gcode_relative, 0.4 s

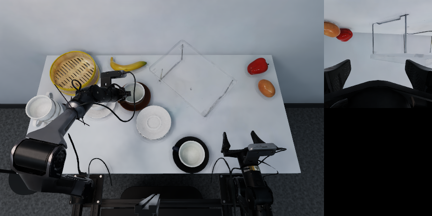R 180 -291 144, 95 2 -31, -4 100 -4, 100. L 371 172 106, 43 -29 -86, 7 96 -28, 34. Camera -6 -1 881, 37 0 -93, 0 -100 0

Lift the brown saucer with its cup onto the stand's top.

T1 G91 G1 X0.0 Y0.0 Z0.0 A0.0 B0.0 C0.0 S99.8
T2 G91 G1 X-19.3 Y0.6 Z-6.1 A-7.8 B1.9 C13.0 S34.4
